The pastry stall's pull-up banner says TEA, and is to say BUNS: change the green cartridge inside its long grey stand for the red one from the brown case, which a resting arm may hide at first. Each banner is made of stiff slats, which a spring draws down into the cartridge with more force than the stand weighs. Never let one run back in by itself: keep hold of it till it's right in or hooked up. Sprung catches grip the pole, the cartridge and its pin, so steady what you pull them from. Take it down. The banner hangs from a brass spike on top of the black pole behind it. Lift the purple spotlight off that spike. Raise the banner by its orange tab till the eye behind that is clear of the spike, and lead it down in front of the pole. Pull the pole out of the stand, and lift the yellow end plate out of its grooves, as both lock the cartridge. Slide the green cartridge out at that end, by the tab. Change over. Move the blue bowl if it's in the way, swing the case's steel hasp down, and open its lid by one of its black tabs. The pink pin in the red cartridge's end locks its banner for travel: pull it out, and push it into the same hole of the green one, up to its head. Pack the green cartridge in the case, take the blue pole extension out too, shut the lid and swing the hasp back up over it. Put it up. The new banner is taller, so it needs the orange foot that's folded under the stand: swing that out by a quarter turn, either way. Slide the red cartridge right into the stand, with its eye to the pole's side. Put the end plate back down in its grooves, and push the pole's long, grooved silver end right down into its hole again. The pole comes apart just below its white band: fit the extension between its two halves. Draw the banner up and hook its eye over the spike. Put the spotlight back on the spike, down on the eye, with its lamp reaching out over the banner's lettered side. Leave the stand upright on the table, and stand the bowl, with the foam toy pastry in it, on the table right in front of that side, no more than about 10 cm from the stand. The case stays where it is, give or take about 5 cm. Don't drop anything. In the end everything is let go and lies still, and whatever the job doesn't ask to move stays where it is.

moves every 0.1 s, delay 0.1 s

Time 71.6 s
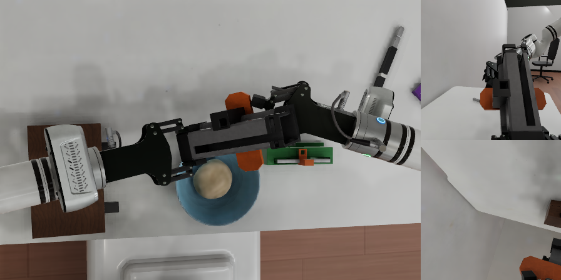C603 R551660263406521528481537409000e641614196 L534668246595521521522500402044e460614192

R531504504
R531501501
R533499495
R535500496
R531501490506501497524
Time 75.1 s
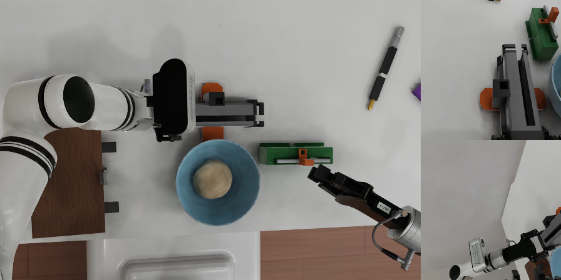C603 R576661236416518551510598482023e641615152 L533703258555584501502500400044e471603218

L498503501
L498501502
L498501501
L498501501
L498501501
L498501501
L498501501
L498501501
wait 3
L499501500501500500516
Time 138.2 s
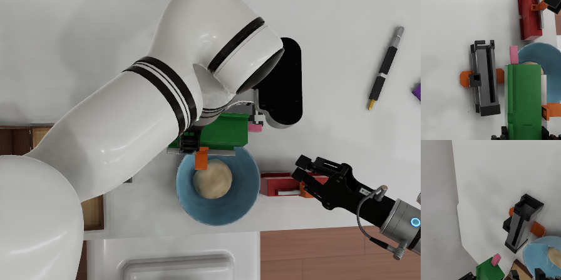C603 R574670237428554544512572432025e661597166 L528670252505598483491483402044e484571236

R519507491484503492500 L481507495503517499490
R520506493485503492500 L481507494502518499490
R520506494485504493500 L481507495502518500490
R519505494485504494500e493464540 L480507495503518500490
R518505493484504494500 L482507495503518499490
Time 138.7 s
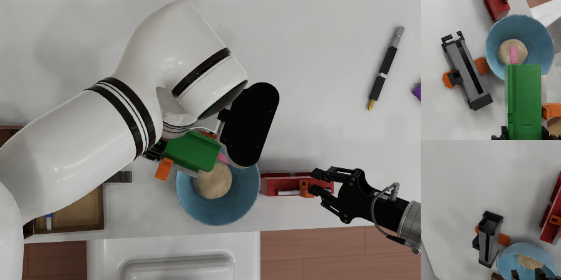C603 R582675231438572530511545411025e668575193 L519674250501599486458488410044e477571234

R518505492484503493500 L481507494502517499490
R518505492483504494500 L481507495502517499490
R518506492484504494500 L481507495502518499490
R518507490483505494500 L481507494502518499490
R517507490483505495500 L481507494503517499490
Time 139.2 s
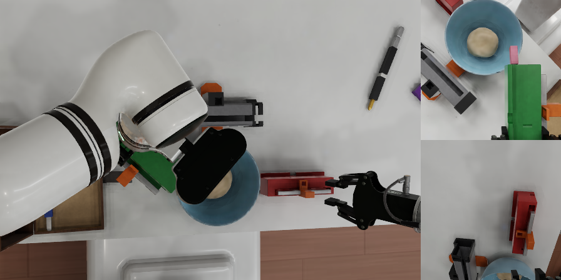C603 R591678226446584510505515401025e663565206 L510677247500599490429493430044e469571232

R508519494489503496500 L482506495503516500490
R498531496494501498500e487522517 L483506495502516500490
R495525496497500500500 L488504496501511499490e488506492
R498510499 L486505496501512499490e485507490
R500502499 L484506494502516499490
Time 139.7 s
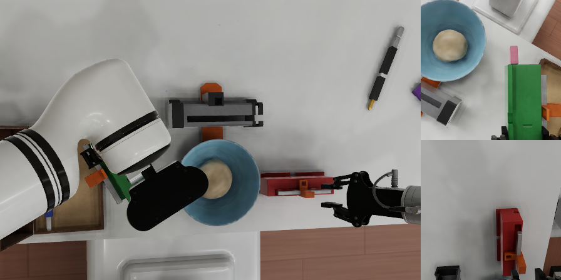C603 R593687224450587499502501400025e658569212 L502680245499600494412496452044e462572228

L481507493502517500490
L481507494502518499490
L481507495503517499490
L480508494503517499490
L485519494502514499490e488515487
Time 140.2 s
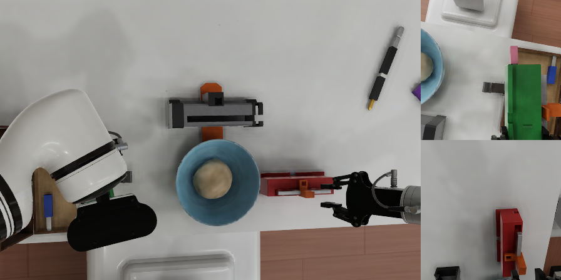C603 R593688224450587499502500400025e658569212 L494684243500600498401500484044e455573224

L487529495501510500490e493525488
L495532495500505500490
L499528498
L501523499
L500519499
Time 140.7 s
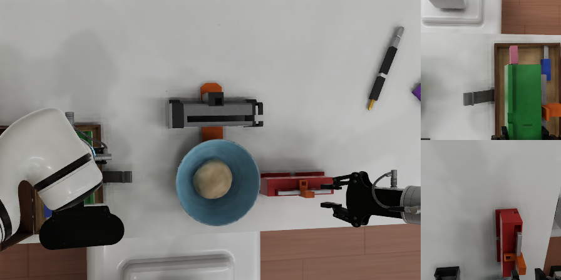C603 R593688224450587499502500400025e658569212 L489696242500600500400500497044e453581220

L500515498e502518493
L500512499e500517492
L500511497
L500509498
L500507500
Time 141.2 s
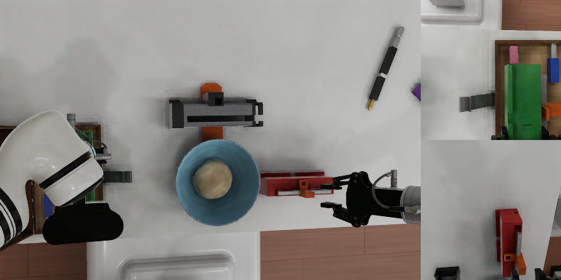C603 R593688224450587499502500400025e658569212 L490703241500600500400500497044e455589218

L499507499
L499507499
L500507499
L500504500
Le499505496
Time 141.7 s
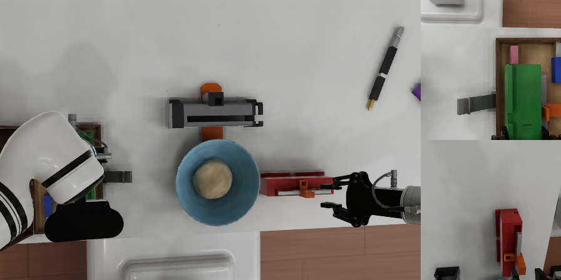C603 R593688224450587499502500400025e658569212 L490706241500600500400500497044e456591217

Le498504496
L499501498
hold
hold
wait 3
L500500500500500500514
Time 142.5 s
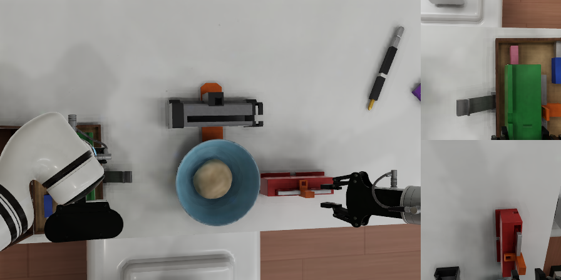C603 R593688224450587499502500400025e658569212 L490706241500600500400500497044e456592216

L500500500500500500513
L500500500500500500511
hold
hold
hold
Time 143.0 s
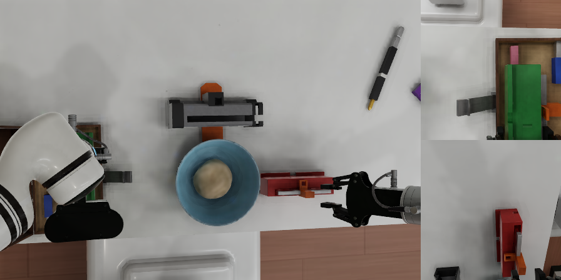C603 R593688224450587499502500400025e658569212 L490706241500600500400500497056e455592216

hold
L500486500
L500473500
L494472493
L488477483
L482488473500500500463
L481496471500500500463
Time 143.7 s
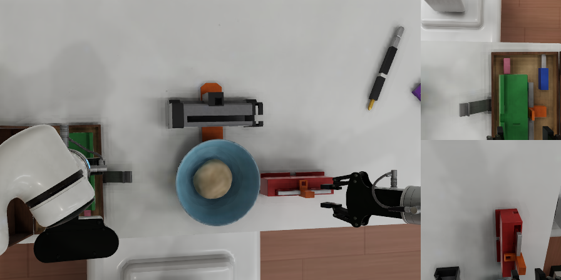C603 R593688224450587499502500400025e658569212 L487696236501600500400501497050e449585214

L483500472500500500476
L491500484500500500494
L493500487
L493500487
L491500485
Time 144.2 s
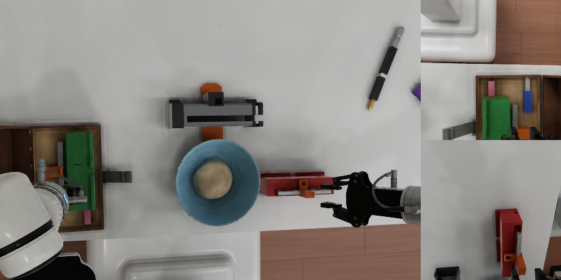C603 R593688224450587499502500400025e658569212 L481696226501600500400501497020e442582207

L493500489
L494500492
L496500493
L496500493e496503490
L496500493e496503489
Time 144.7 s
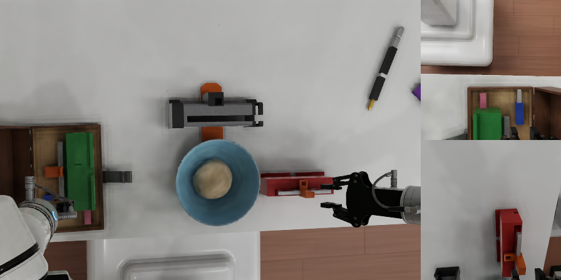C603 R593688224450587499502500400025e658569212 L478695222501600500400501497020e439581203

L496501492
L497500494
L498500497
hold
hold
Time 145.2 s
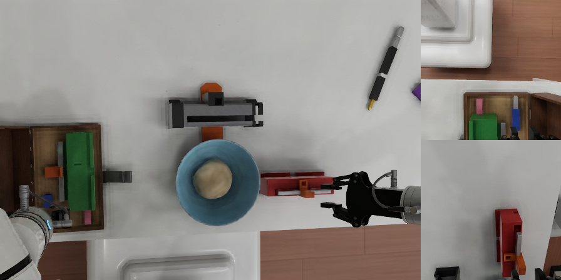C603 R593688224450587499502500400025e658569212 L477696219501600500400501497020e438582200

hold
L500512500
L500522500
L501523499500499500500
L502514500
L502511499
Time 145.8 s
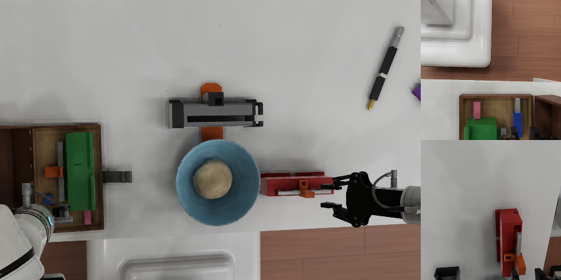C603 R593688224450587499502500400025e658569212 L476702219500600501400500496020e439587199

L501512500
L500512499
L501509500e503511494
L501505499e501508493
L501506499
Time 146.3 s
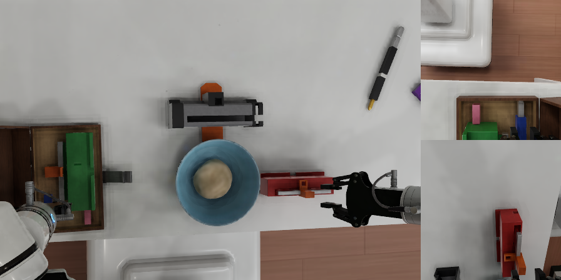C603 R593688224450587499502500400025e658569212 L476707219500600501400500496020e441591198

L500507500
L500508500
L500507499
L501504500500500500480
L501502500500500500480
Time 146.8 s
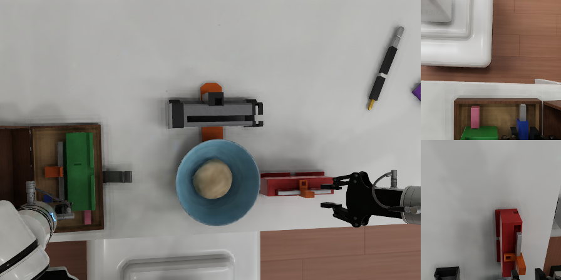C603 R593688224450587499502500400025e658569212 L476710219500600501400500496016e442593197

L500501500500500500489
L500501500500500500489
L500501500500500500489
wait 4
L500486500
L501470501500498500490
L502458509500492500490
L504453517500487500490
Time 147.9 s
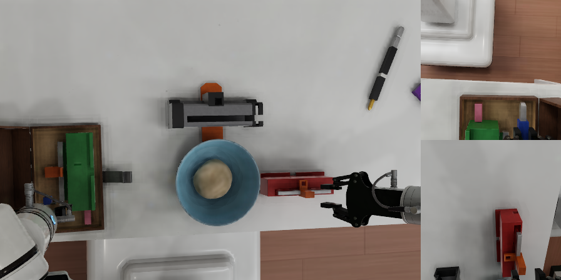C603 R593688224450587499502500400025e658569212 L477705219500600501400500494012e440590198

L505450522500484500490
L505449522500483500490
L501452521501483500490
L497455519500483501490
L483466514500482501490e495469500
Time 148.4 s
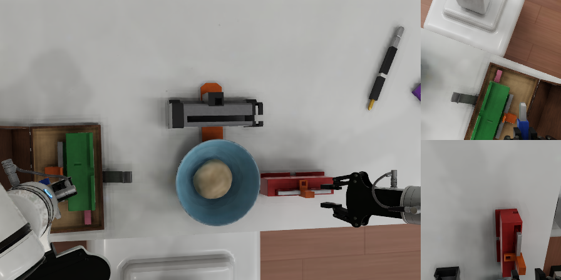C603 R593688224450587499502500400025e658569212 L479678229501600500408501461012e437575202

L473475512501482500490e492471490
L463487506500484501490
L462496502500486501490
L463499499500486500490
L464499500500486500490
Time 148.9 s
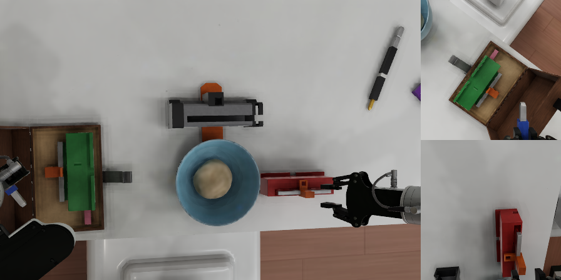C603 R593688224450587499502500400026e658569212 L465669234500600501422501437012e434564197

L462500499500486500490
L463500499500487500490
L477500499499492500490
L479505501500491500490
L473510501500486499490
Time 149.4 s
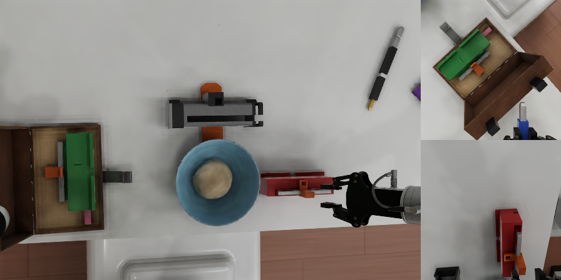C603 R593688224450587499502500400026e658569212 L449670234500600501436500423013e431562191

L474510498500487500490
L482518499500487500490
L486528500500485499490
L489525499500488499490
L494527499500490499490
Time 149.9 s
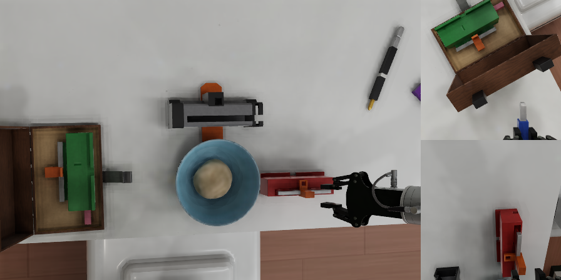C603 R593688224450587499502500400026e658569212 L438678234499600501457501410013e431568190

L496533501500488500490
L498537499499487500490
L501522501500493499490
L501522502501494499490
L498529501500492500490
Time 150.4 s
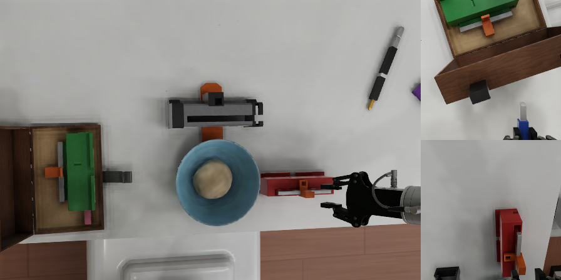C603 R593688224450587499502500400026e658569212 L435692234499600501473501404013e433578191

L499531498499492499490
L502519501500495499490
L503515502
L502515502
L502515501
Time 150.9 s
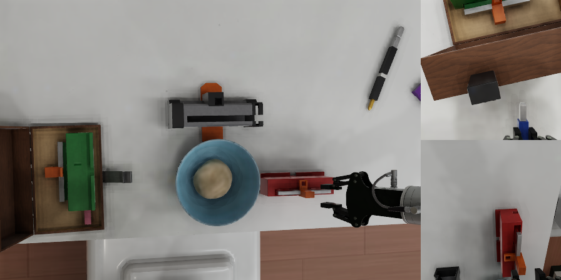C603 R593688224450587499502500400026e658569212 L434703234500600501482500402013e437586193

L502512502
L502510502
L502508502
L502507502
L502507501
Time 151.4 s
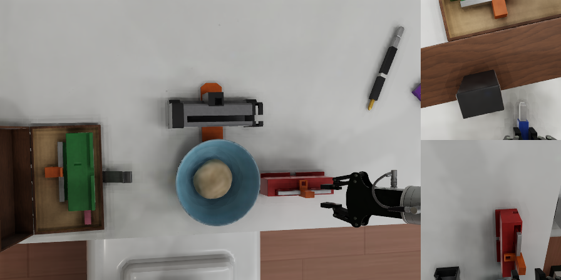C603 R593688224450587499502500400026e658569212 L434708234499600500482500402013e439591194

L503508502
L503505502
L503502502
L502500502
L502500502
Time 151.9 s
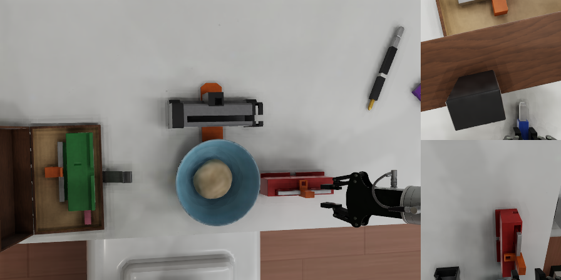C603 R593688224450587499502500400026e658569212 L434711234499600500482500402013e440593195

L502500502
L502500502
L502500502
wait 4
L500500500500499500514
L500500500500499500507
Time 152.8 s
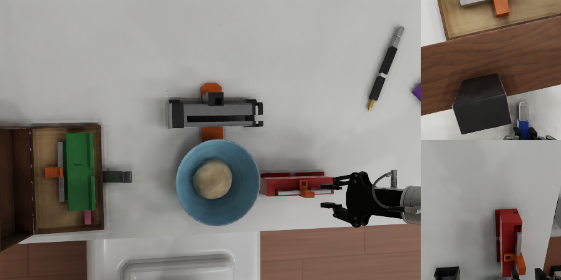C603 R593688224450587499502500400026e658569212 L434711234500600501482500402013e440593195

L500500500500500500505
hold
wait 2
L500486500
L500473500
L496464499500499498510
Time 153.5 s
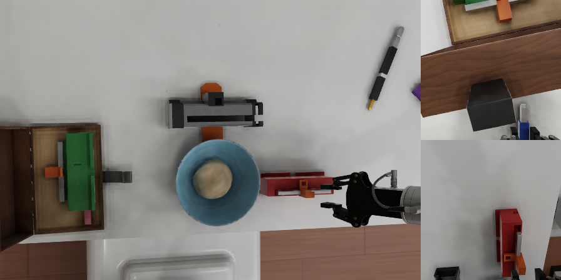C603 R593688224450587499502500400026e658569212 L436708235501600501483501401020e439590194

L496461500499498496510
L497455503499496492507
L499451505500495488500
L498450506500493488500
L498451503498492488500
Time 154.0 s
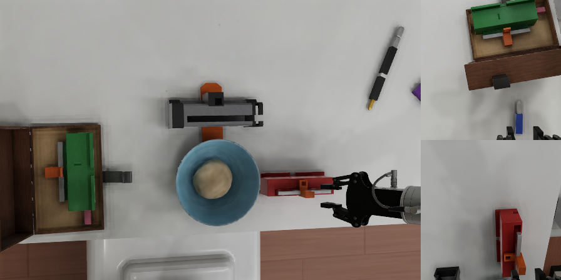C603 R593688224450587499502500400026e658569212 L437685237516599501489502401030e434579192

L511459508499493487500
L524467512499492486500
L524484508499495490500
L516498505500498495500
L513504502500499497500
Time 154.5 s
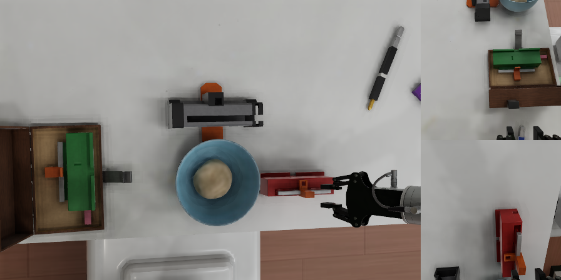C603 R593688224450587499502500400026e658569212 L445670241536593502501501400030e433574194

L511503502
L509503501499499498500
L507503500
L507502501500499498500
L508502500
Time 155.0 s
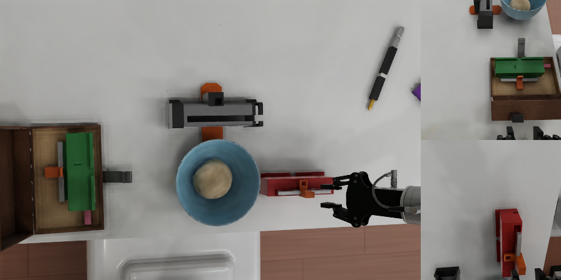C603 R593688224450587499502500400026e658569212 L449671242539592502503501400030e434576195

L507502500499499498500
L504502499
hold
hold
hold
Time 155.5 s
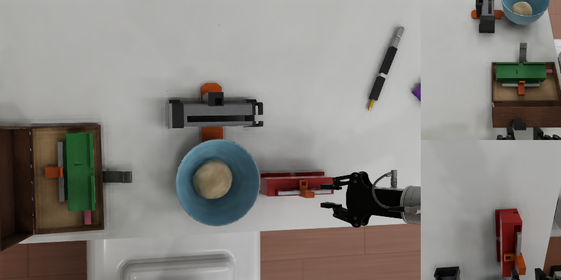C603 R593688224450587499502500400026e658569212 L452672243541591502504500400030e434578195

hold
L504509498
L508518498500501501500
L508518497
L506513498
L503511499
L503511499
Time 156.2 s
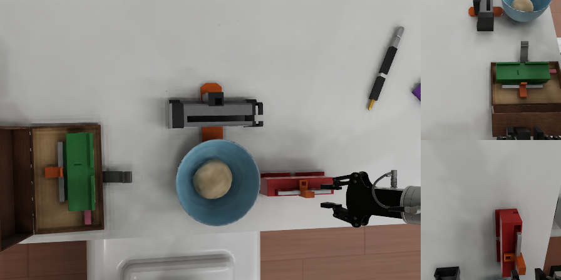C603 R593688224450587499502500400026e658569212 L455678242541591502503501400030e435580195

L501507499500500500495
L500503499500500500495
L499501500500499501495
L499501500500500501495
L498501499500500500495
